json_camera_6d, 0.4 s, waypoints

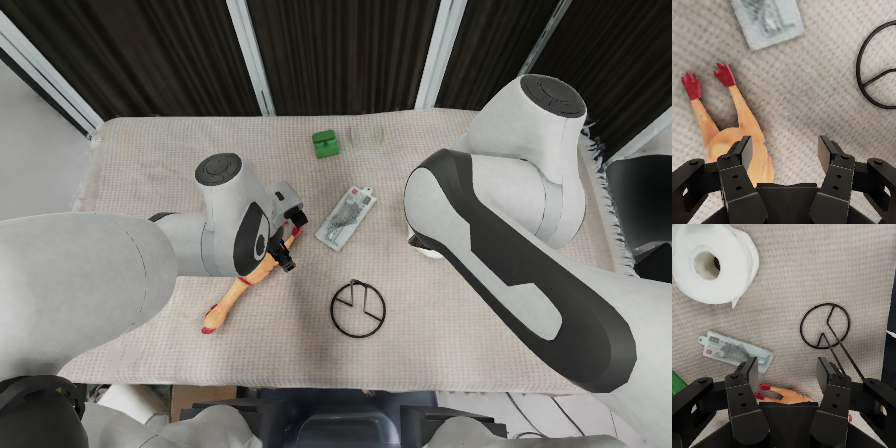R 146 1 664, -21 40 89, -19 88 -44, 53. L -121 66 827, 15 45 88, 56 70 -44, 59. Camera 888, -3 -40 -92
{"right": {"position": [0.146, 0.001, 0.664], "rotation": [0.959, 0.263, 0.109, -0.192, 0.879, -0.437], "gripper": 0.053}, "left": {"position": [-0.121, 0.066, 0.827], "rotation": [0.815, -0.561, 0.148, 0.561, 0.698, -0.445], "gripper": 0.059}}

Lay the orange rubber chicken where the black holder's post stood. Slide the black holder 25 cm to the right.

{"right": {"position": [0.047, 0.088, 0.625], "rotation": [0.895, 0.398, -0.203, -0.446, 0.828, -0.340], "gripper": 0.042}, "left": {"position": [-0.233, 0.124, 0.815], "rotation": [0.587, -0.718, 0.374, 0.809, 0.507, -0.296], "gripper": 0.058}}
